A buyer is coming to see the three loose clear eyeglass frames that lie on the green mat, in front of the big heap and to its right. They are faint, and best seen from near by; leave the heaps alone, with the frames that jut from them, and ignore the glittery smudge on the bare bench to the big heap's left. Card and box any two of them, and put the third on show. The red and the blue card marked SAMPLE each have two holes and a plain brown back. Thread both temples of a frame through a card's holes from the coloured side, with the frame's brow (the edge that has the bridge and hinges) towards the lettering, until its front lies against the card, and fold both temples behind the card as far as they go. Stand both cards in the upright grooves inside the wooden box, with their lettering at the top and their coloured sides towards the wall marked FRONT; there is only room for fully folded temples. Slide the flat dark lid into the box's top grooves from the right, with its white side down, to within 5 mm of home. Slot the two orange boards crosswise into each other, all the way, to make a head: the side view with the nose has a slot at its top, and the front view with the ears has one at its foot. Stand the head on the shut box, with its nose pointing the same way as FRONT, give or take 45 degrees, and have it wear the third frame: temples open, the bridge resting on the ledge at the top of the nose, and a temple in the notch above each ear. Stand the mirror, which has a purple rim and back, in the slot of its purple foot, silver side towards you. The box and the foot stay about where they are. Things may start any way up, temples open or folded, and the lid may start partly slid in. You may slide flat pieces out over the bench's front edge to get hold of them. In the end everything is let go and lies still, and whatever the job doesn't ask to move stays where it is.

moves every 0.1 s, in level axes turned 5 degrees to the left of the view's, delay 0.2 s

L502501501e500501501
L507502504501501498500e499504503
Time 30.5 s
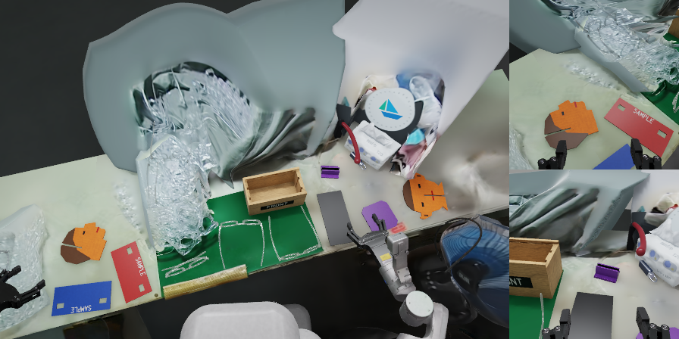C554 R593612311478525594597497524070e578595175 L379588286543557570586499448070e395555176

L514504509501503496500e497508506
L522505514502505495500e496512510
L530505519502507494500e495516513
L538505522503508492500e494519516
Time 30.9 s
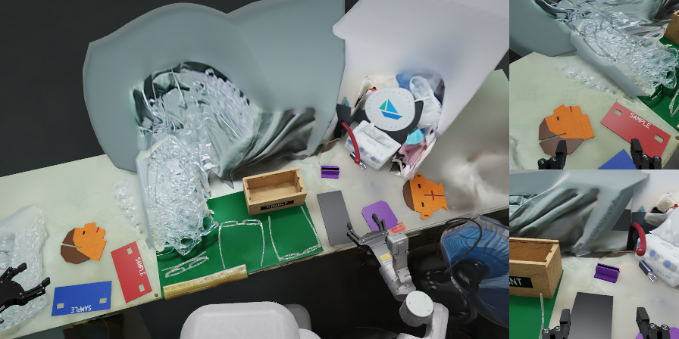C554 R593612311478525594597497524070e578595175 L385590290549553569583495444070e394559179

L545503524503510492500e494520520
L551501526503512492500e493521524
L556497527504514492500e492521528
L561493526504515492500e492519531
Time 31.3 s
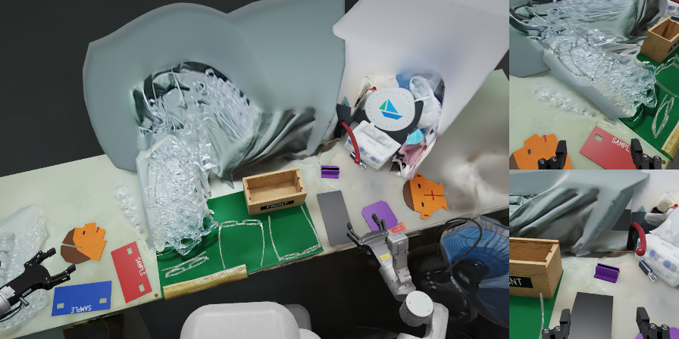C554 R593612311478525594597497524070e578595175 L404591300564545562573488433070e392566187

L565489523504516493500e492517534
L566486520504517494500e492514536
L566483515503518496500e492510538
L565482510503518498500e492505540
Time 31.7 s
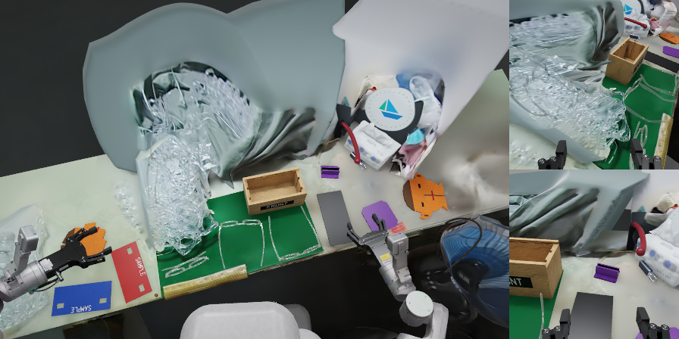C554 R593612311478525594597497524070e578595175 L429588308581535547555485418070e389572200

L563481505504519500500e493501539
L559482500503518502500e493496539
L554483495502517504500e493491537
L548486491502516506500e493487534
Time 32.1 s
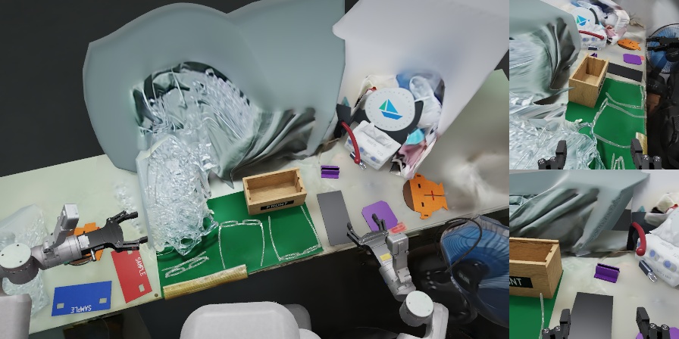C554 R593612311478525594597497524070e578595175 L451582309590534529535487407070e386572213

L540489489502515507500e494484531
L533492487502513508500e494481527
L526494485501511509500e495479522
L519497485500510510500e495477518
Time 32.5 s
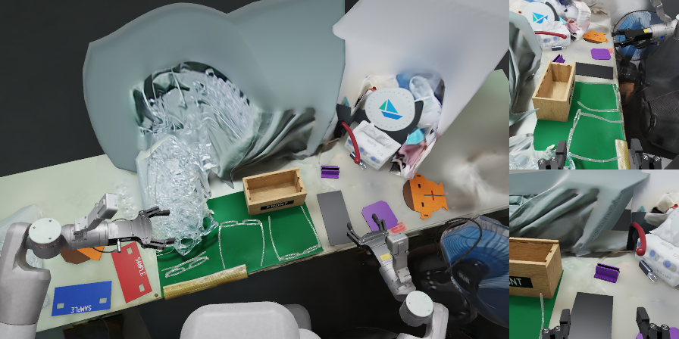C554 R593612311478525594597497524070e578595175 L468579305590542511516491402070e384567225

L513499486500508510500e495476514
L508500487501506509500e496477509
L504502488500504509500e496478505
L500503490500502509500e497480502
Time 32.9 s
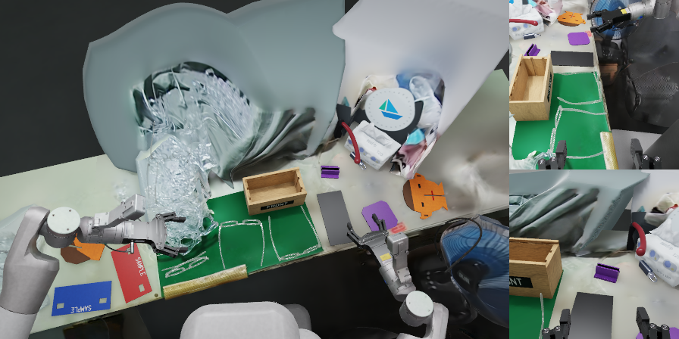C554 R593612311478525594597497524070e578595175 L474579299585553500505492400070e382558231

L497502491500502508500e497482500
L495502492500501507500e498484498
L495502493499500506500e498486496
L495502494499499505500e498488496
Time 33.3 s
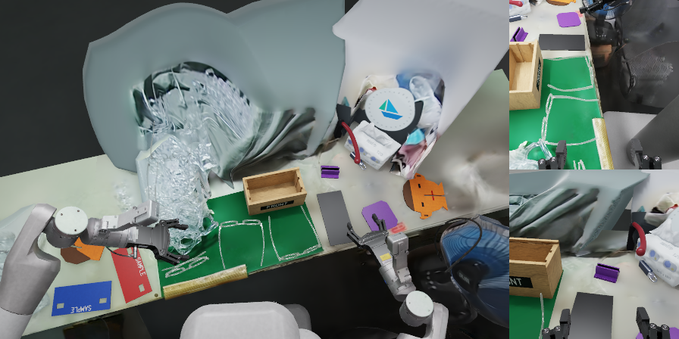C554 R593612311478525594597497524070e578595175 L474580295578563497504491400070e381551231

L495501496500499504500e499491495
L495501497500499503500e499493496
L496501497e499495497
L498500498e500497498
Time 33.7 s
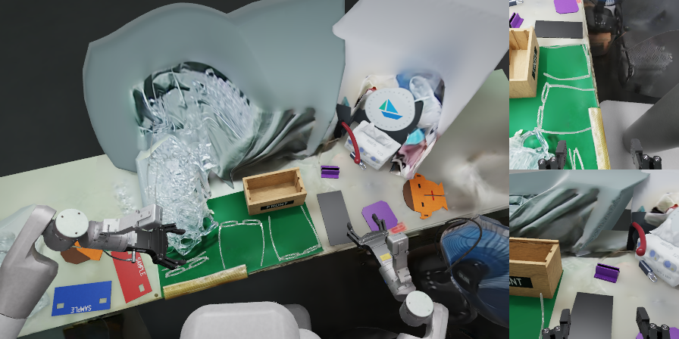C554 R593612311478525594597497524070e578595175 L472581293574567497505490401070e380547229

Le500499500
hold
hold
hold
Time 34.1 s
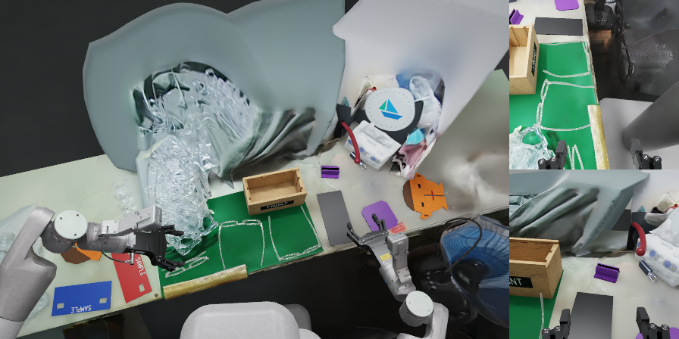C554 R593612311478525594597497524070e578595175 L471581292574567498506490401070e380547229

hold
L501502502e501503504
L506505509499500499500e502508512
L514510516497499498500e505514523
L523515523496499498500e509517534
L531521526496500499500e514518544
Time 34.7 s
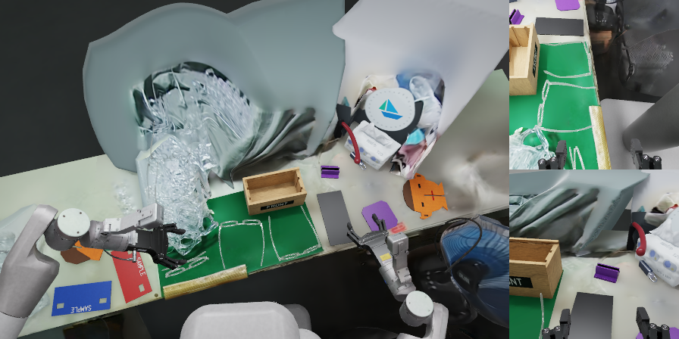C554 R593612311478525594597497524070e578595175 L474583296575567497506489401070e382550234

L538528527496502502500e521517551
L543534526496503506500e528512557
L547539524497504510500e535504560
L545542521499506514500e541496560
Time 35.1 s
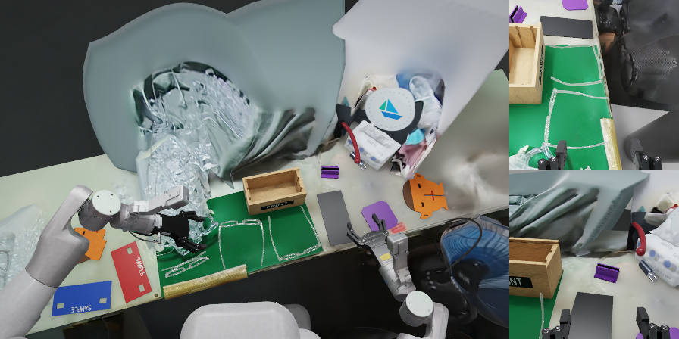C554 R593612311478525594597497524070e578595175 L490597308571570492506483402070e391555255

L539543520502507518500e546488556
L531541521505506521500e548482550
L521536522508505522500e548478542
L512529523510505522500e544476533
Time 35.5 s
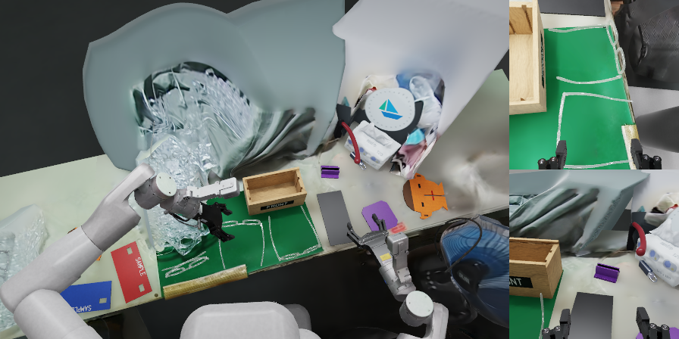C554 R593612311478525594597497524070e578595175 L504615316550586490503488401070e408551275

L505522523510504519500e539477525
L502513520508503514500e530481516
L498507514505502509500e518488509
L499502507503501504500e508495504
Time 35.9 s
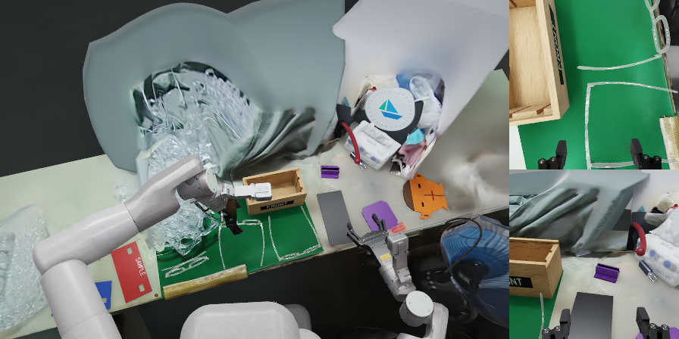C554 R593612311478525594597497524070e578595175 L506623324529596499499499400070e420545284

L499500502
hold
hold
hold
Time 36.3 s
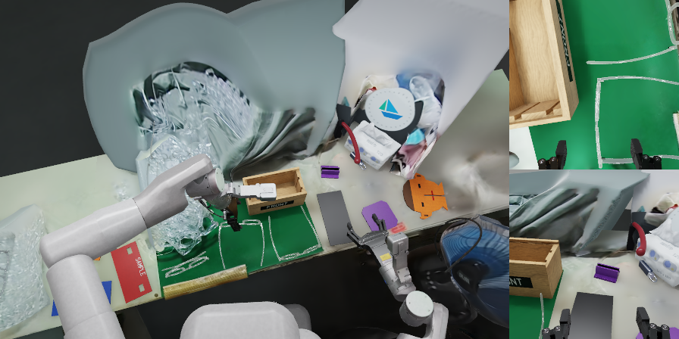C554 R593612311478525594597497524070e578595175 L506623325526597501498501400070e423544286

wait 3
L501506500500500501471
L503512500500500501471
L504516499500500500480
L503517499
L503516499
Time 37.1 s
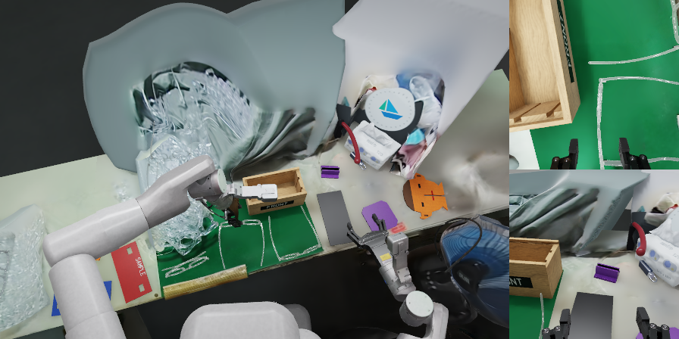C554 R593612311478525594597497524070e578595175 L507627326525597502499502400041e424545286

L503512499
L503511498499501500479e505500502
L503511499499501500479e505500502
L501510501500500500487
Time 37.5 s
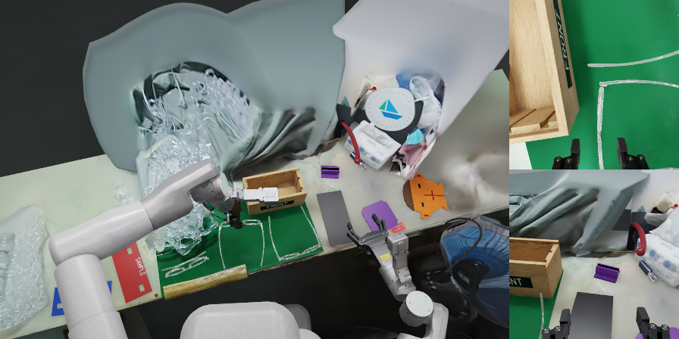C554 R593612311478525594597497524070e578595175 L508632325526597501498501400034e425547287

L502509501
L502510499
L503509499
L502507499
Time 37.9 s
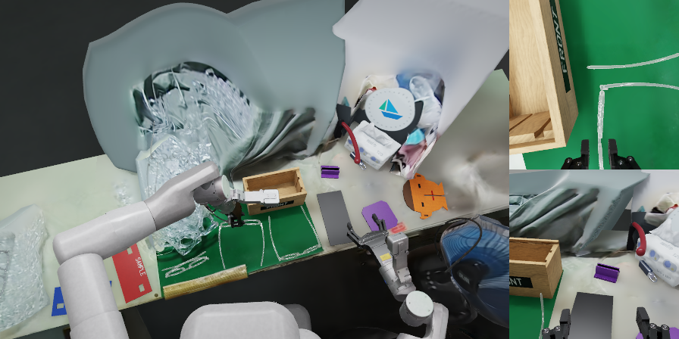C554 R593612311478525594597497524070e578595175 L508635326526597501498502400021e427548287

L502506499
L502506499
L502507499
L502507499
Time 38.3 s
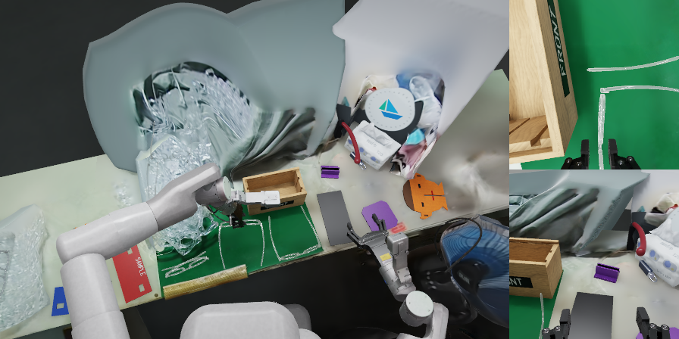C554 R593612311478525594597497524070e578595175 L509637326526597501498502400021e428550287

L501506499e504498502
L501506499e504498502
L500503501
L502503501
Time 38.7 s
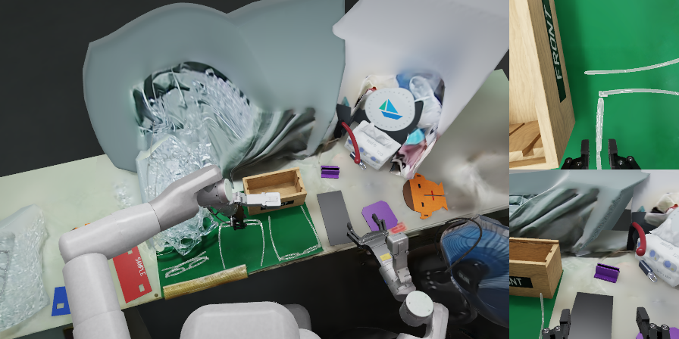C554 R593612311478525594597497524070e578595175 L509640325526597501498501400021e428550288

L502504500
L502505499
L502506499
L502506499
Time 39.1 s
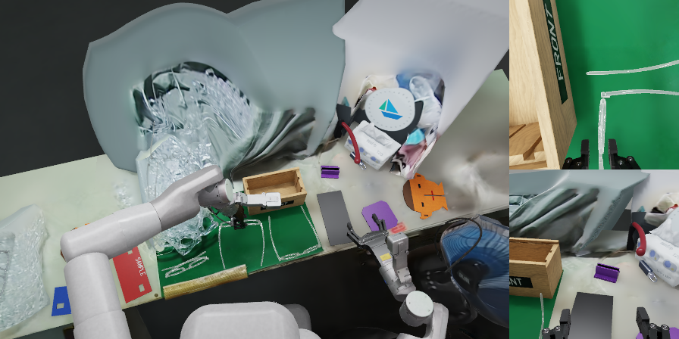C554 R593612311478525594597497524070e578595175 L510641326526597501498502400021e429550288

L501506499
L501504499
L501502499500500500480
L501502499500501500480
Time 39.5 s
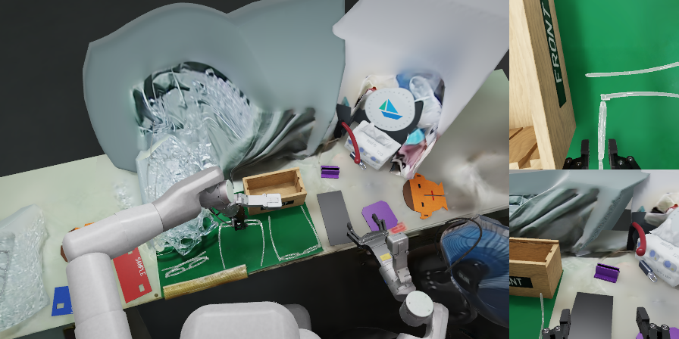C554 R593612311478525594597497524070e578595175 L510642326526597501498502400016e430551288

L501502499500501500490
L500501499
hold
hold
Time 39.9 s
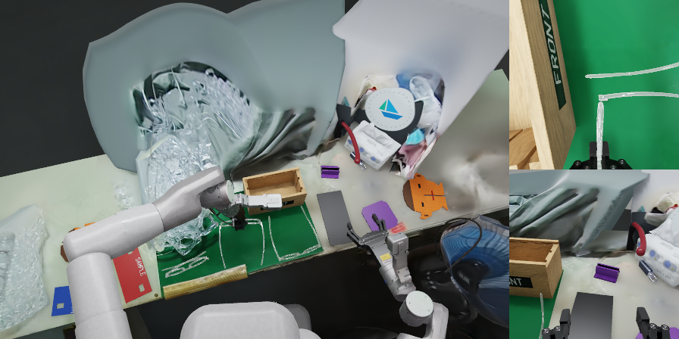C554 R593612311478525594597497524070e578595175 L510642326526597501498502400004e430551288

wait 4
L499495499
L498489499
L498484501
L499481504
L500481504
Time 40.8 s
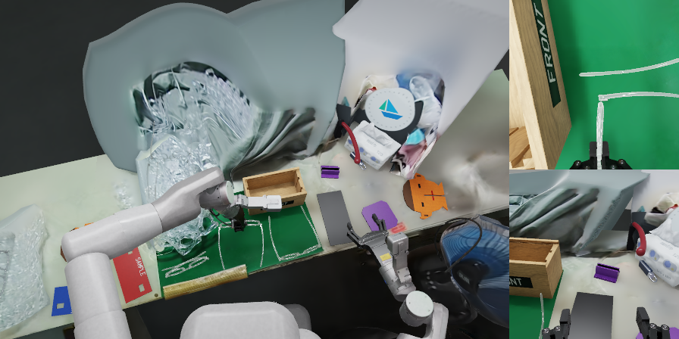C554 R593612311478525594597497524070e578595175 L509639324525597500497501400004e429549288

L500481503
L500480502501501500497
L500481502
L500482501503503501497
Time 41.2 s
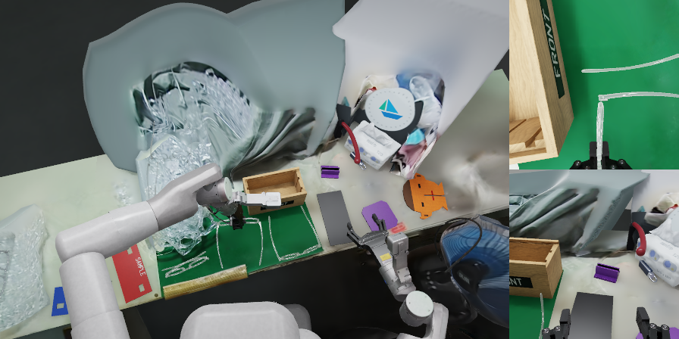C554 R593612311478525594597497524070e578595175 L509634324525597500496501400004e427546288

L500482498504505501497
L500482496504507501497
L500483496504507501497
L501486498503504501497
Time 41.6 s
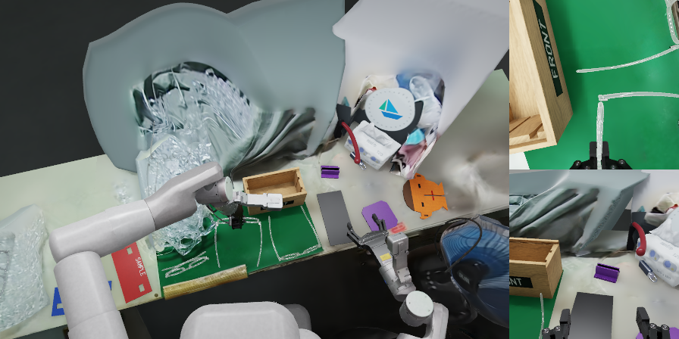C554 R593612311478525594597497524070e578595175 L509629322524597502489505401004e427542287

L501486498504505501497e501483499
L500485497505508502497e500480498
L500482497505510502497
L501484497504508501497
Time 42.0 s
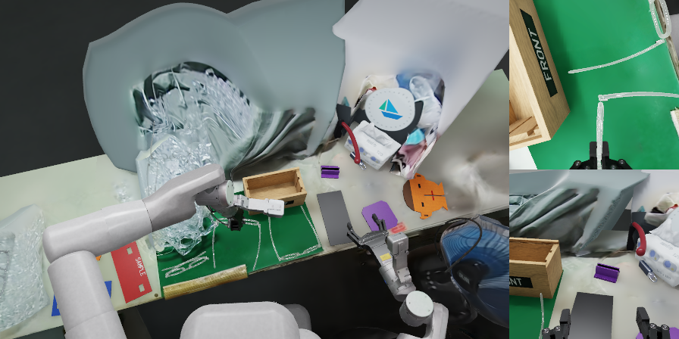C554 R593612311478525594597497524070e578595175 L508624320522598505480509402004e426537287

L501484497505508502497
L501483497506510502497
L502482497506511502497
L501487498504507501497
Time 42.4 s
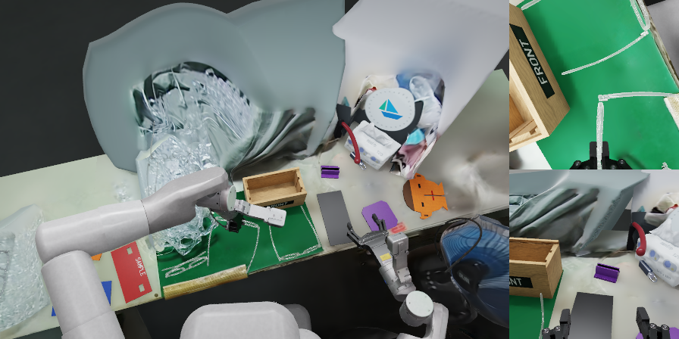C554 R593612311478525594597497524070e578595175 L508619318520598508467514407004e426531286

L501487499505507502497
L500484498506510502497
L501482497506511502497
L500483499506512503497
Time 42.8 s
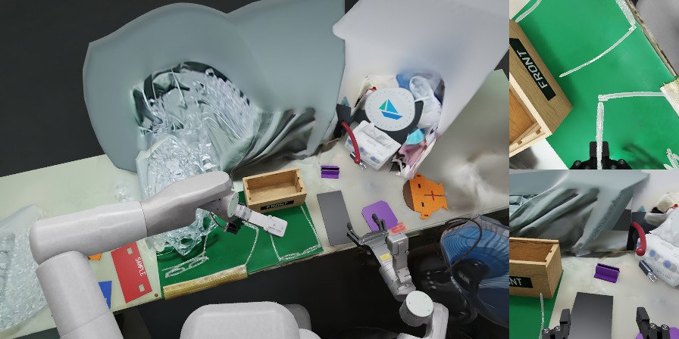C554 R593612311478525594597497524070e578595175 L508615317518598511455519413004e426526285

L501482500507513503497
L501485500506510502497
L501485500506512502497
L500483500508515503497
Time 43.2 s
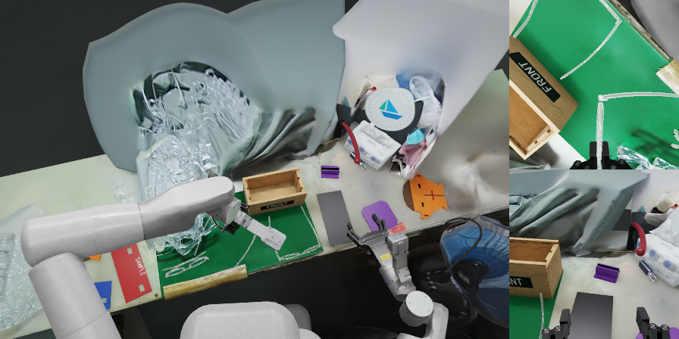C554 R593612311478525594597497524070e578595175 L508610316517597516441523423004e426520283

L501486501506509502497
L501487502506510502497
L500486504508514503497
L500484505508516504497
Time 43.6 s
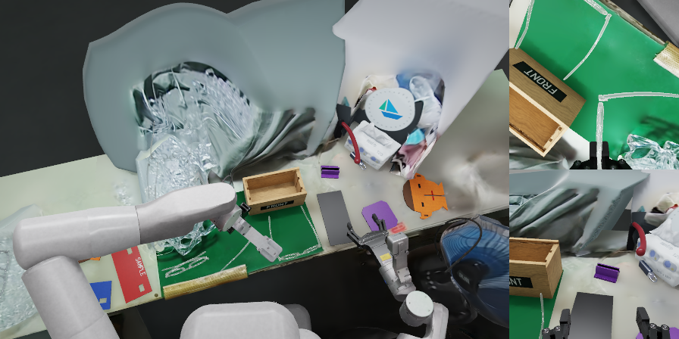C554 R593612311478525594597497524070e578595175 L508605316517596521427527437004e426516281

L500484506508516504497
L500486508509516504497
L500487508509517504497
L500488510509516503497
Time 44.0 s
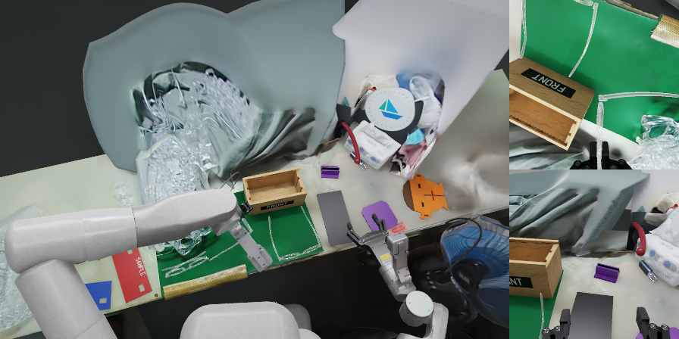C554 R593612311478525594597497524070e578595175 L508600318517594529411527463004e425511279

L500489512509516503497
L499491511508514503497
L500493511506512503497
L500494510506510502497
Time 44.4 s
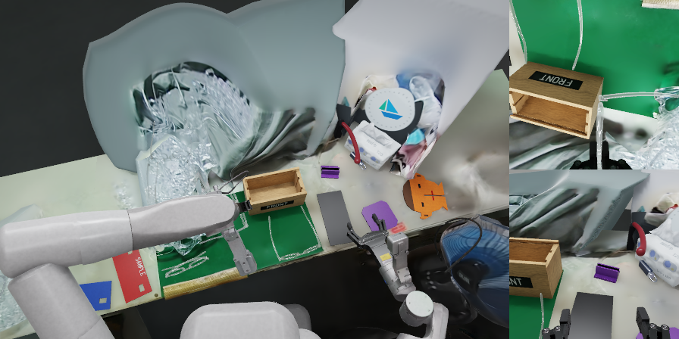C554 R593612311478525594597497524070e578595175 L508598321519592535405526484004e424509277

L500494510505508501497
L500495508504507501497
L501495509504506501497
L501495508504506501497
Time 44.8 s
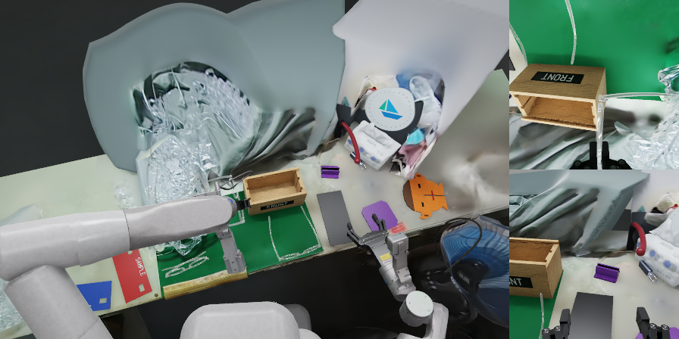C554 R593612311478525594597497524070e578595175 L508597324522590538403523500004e424508276

L501495508504505501497
L500495506503503500497
L501495506502503500497
L501496506502503501497
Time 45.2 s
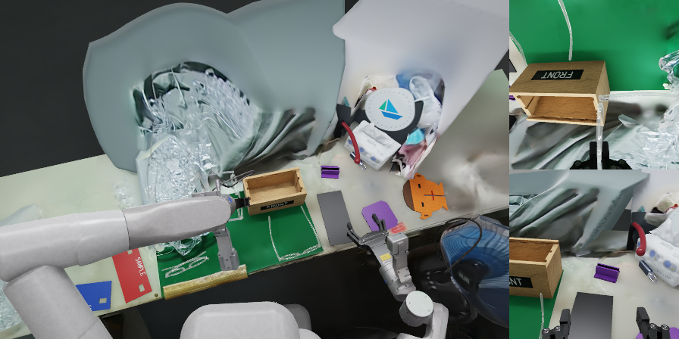C554 R593612311478525594597497524070e578595175 L508597326523589539403522508004e424508276

L501496508503503501497
L501496507503504500497
L501496507503504500497
L500497507502503500497
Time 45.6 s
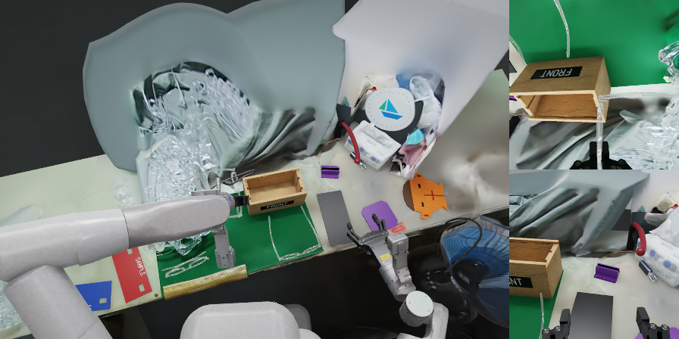C554 R593612311478525594597497524070e578595175 L508597328524588540403520513004e423508276

L501497506502503500497
L501497507503503501497
L501497506502503501497
L501497505502503500497
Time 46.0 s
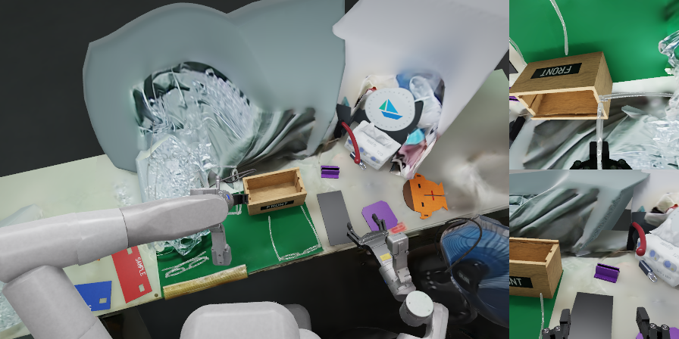C554 R593612311478525594597497524070e578595175 L507597330525588542403519518004e423508276

L501497504
L501498501
L502497501
L501497501
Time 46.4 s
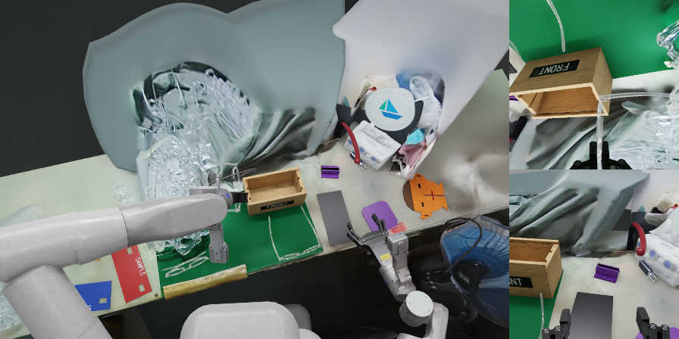C554 R593612311478525594597497524070e578595175 L507597331526587542404518521004e423508276

L501497501
L501498501
L501498501
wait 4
R495499503500499502500e502501502
R482495512502496507500e506505509
R463489524503491513500e513510519
R446484531503486518500e519514529
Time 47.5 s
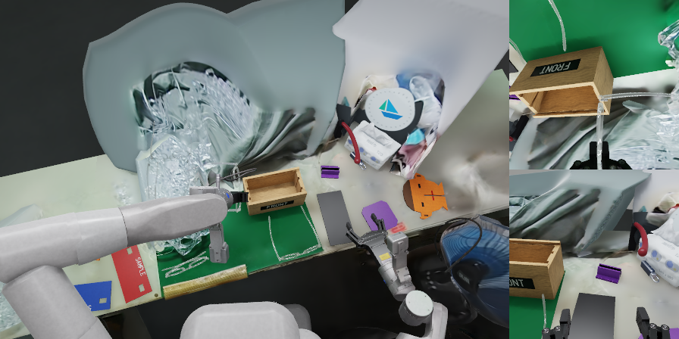C554 R588611314472522594596504528070e581597179 L508596331526587542404518521004e423508276

R432478534503482521500e524514538
R422475532501479523500e528513545
R418475526499476522500e531510551
R418477518496474519500e532505554
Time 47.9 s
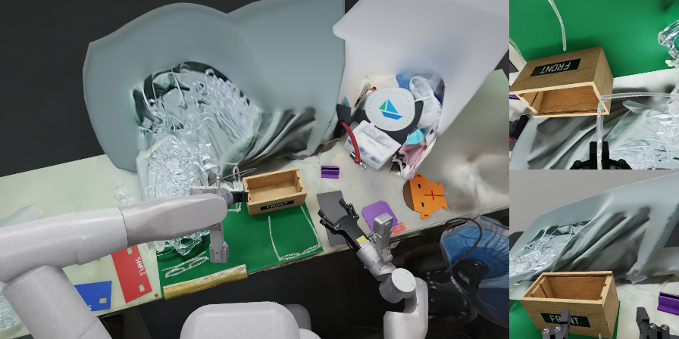C554 R559603326444506583579533551070e590601193 L508596331526587542404518521004e423508276

R424482509492474516500e533499556
R434487501490475512500e532493554
R447495496488477508500e529488551
R460501495488480504500e526485546
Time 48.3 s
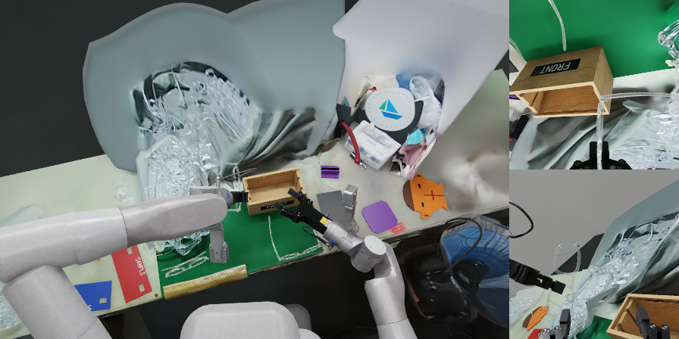C554 R532597328420498560549555567070e600601210 L508596331526587542404518521004e423508276

R472505495488484502500e523483539
R483506496490488500500e519484531
R492506498492492499500e514486522
R497503500495496499500e508491513
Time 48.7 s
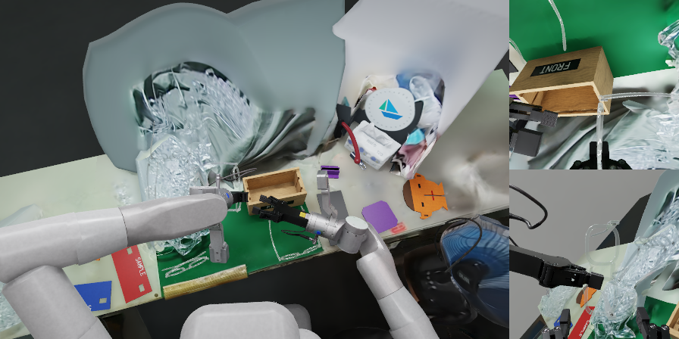C554 R518599324408502538528571564070e609596225 L508596331526587542404518521004e423508276

R499502501e504496506
hold
hold
hold
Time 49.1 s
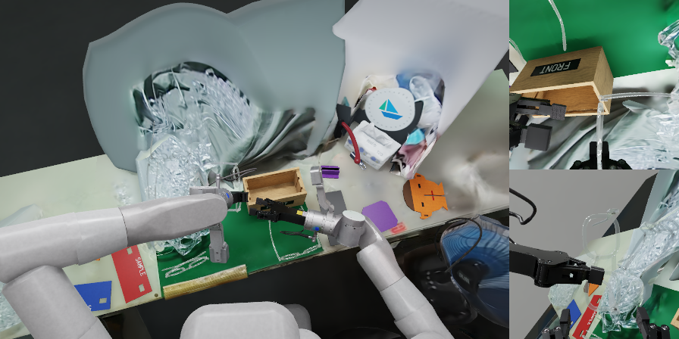C554 R517599324407504536527573563070e611594229 L508596331526587542404518521004e423508276

hold
R492501504500500500495
R484501506500500500495
R481499506
R488498503
R491499503
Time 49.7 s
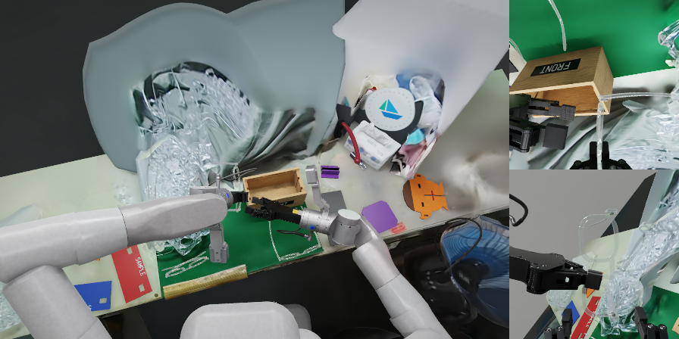C554 R513600326407505536528573563066e609595231 L508596331526587542404518521004e423508276

R491500503
R490500503
R491500503
R492500503
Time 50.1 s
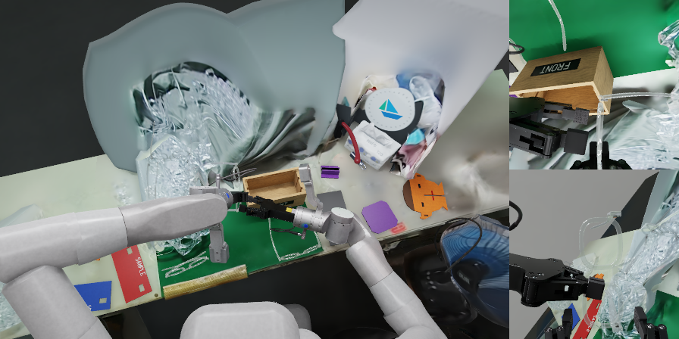C554 R510600327407505536528573563066e607596233 L508596331526587542404518521004e423508276

R492500502
R492500502
R494500501
R497499501500499500460
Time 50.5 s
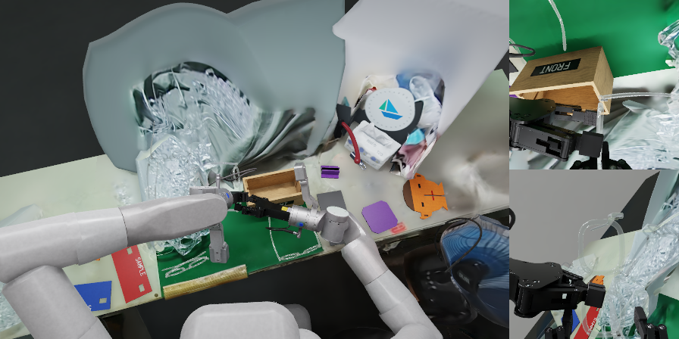C554 R507600328407505536528573563066e605597234 L508596331526587542404518521004e423508276

R499500500500500500460
R499499500500500500460
R499499499500500500460
R499499499500500500460
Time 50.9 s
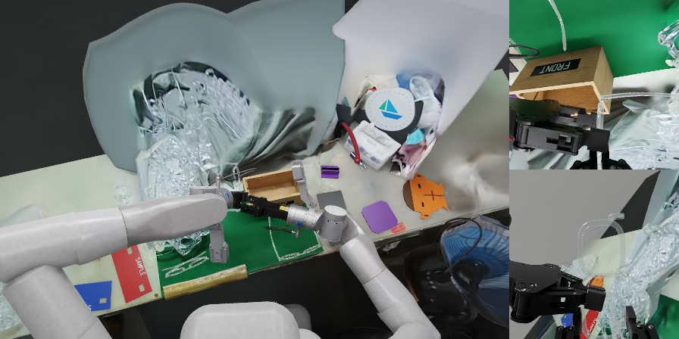C554 R506600329407505536528573563046e605597235 L508596331526587542404518521004e423508276

R499499499500500501460
hold
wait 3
R499500500500499500514
R499500500500499500509
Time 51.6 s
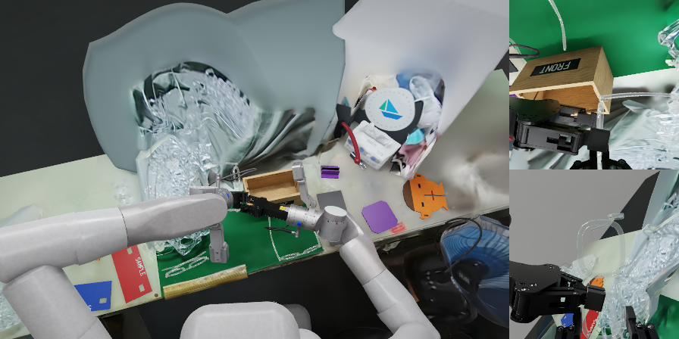C554 R506600329407504536528573563046e604597235 L508596331526587542404518521004e423508276

R500500500500500500507
R502501501
R502501501
R502501501
